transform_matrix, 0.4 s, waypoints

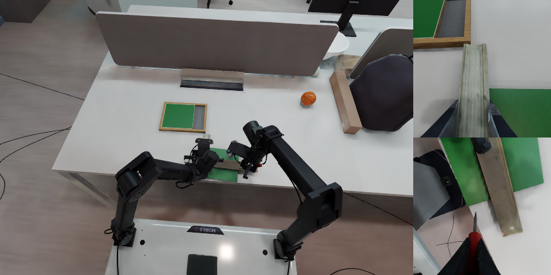R 277 -150 121, -1 14 -99, 93 -37 -6, 14. L 387 25 30, 83 -3 -55, -2 -100 1, 35. Camera -101 -7 934, 53 3 -85, 7 -100 1
right matrix: 0.376 0.926 -0.008 0.277 0.917 -0.372 0.143 -0.150 0.129 -0.061 -0.990 0.121; gripper: 0.014
left matrix: 0.551 -0.025 0.834 0.387 -0.007 -1.000 -0.025 0.025 0.834 0.008 -0.551 0.030; gripper: 0.035

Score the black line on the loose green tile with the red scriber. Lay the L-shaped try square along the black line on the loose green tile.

right matrix: 0.378 0.926 -0.007 0.277 0.917 -0.373 0.143 -0.150 0.130 -0.061 -0.990 0.121; gripper: 0.000
left matrix: 0.551 -0.027 0.834 0.386 -0.014 -1.000 -0.024 0.026 0.835 0.002 -0.551 0.028; gripper: 0.000
